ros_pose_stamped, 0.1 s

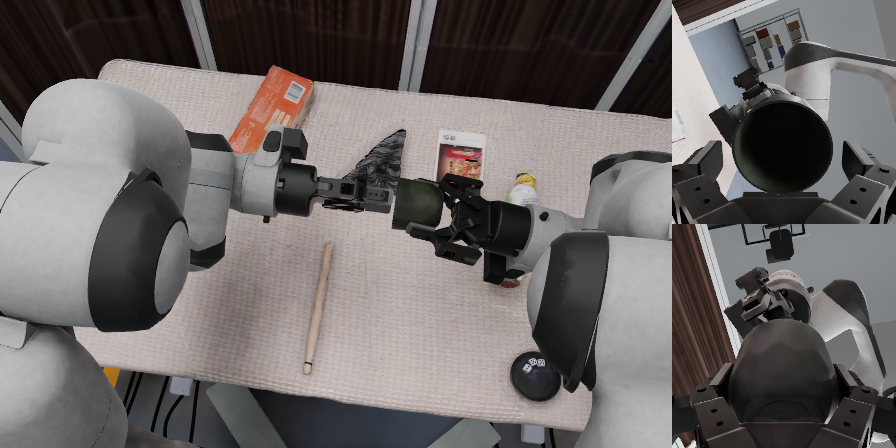R 429 -30 248, -3 99 17, -98 -6 17, 68. L 427 13 249, 6 -100 0, -34 -2 94, 85. Camera -3 -6 1059, 42 9 -90, 21 -98 0
right_pose: {position: {x: 0.4290, y: -0.0295, z: 0.2476}, orientation: {x: -0.422, y: 0.487, z: 0.594, w: 0.481}}
right_gripper: {position: 0.0678}
left_pose: {position: {x: 0.4270, y: 0.0132, z: 0.2493}, orientation: {x: 0.699, y: -0.101, z: 0.146, w: 0.693}}
left_gripper: {position: 0.0850}

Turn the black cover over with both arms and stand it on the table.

right_pose: {position: {x: 0.4290, y: -0.0295, z: 0.2476}, orientation: {x: -0.421, y: 0.487, z: 0.595, w: 0.481}}
right_gripper: {position: 0.0278}
left_pose: {position: {x: 0.4280, y: -0.0018, z: 0.2496}, orientation: {x: 0.699, y: -0.100, z: 0.146, w: 0.693}}
